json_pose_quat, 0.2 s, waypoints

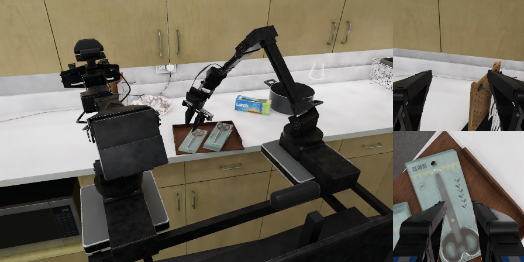R 435 -68 88, -2 43 -90, 82 52 23, 32. L 294 311 466, 100 7 5, 7 -100 -1, 65. Camera -591 313 747, 79 -32 -53, -37 -93 0
{"right": {"position": [0.435, -0.068, 0.088], "rotation": [0.111, -0.452, -0.864, -0.192], "gripper": 0.032}, "left": {"position": [0.294, 0.311, 0.466], "rotation": [0.026, -0.690, -0.021, -0.723], "gripper": 0.065}}

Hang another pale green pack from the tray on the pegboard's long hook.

{"right": {"position": [0.433, -0.075, 0.072], "rotation": [0.085, -0.423, -0.892, -0.138], "gripper": 0.033}, "left": {"rotation": [0.026, -0.689, -0.020, -0.724]}}
